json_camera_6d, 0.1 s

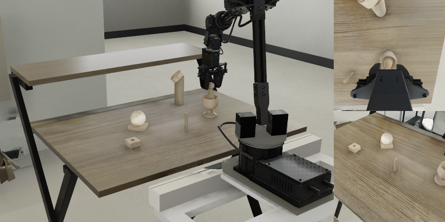R 129 -78 1258, -1 94 34, 85 -18 50, 36. Camera 454, 1 -94 -34
{"arm": {"position": [0.129, -0.078, 1.258], "rotation": [-0.533, -0.293, 0.794, 0.846, -0.177, 0.503], "gripper": 0.036}}

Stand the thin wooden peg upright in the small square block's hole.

{"arm": {"position": [0.126, -0.078, 1.257], "rotation": [-0.533, -0.294, 0.793, 0.846, -0.177, 0.503], "gripper": 0.036}}
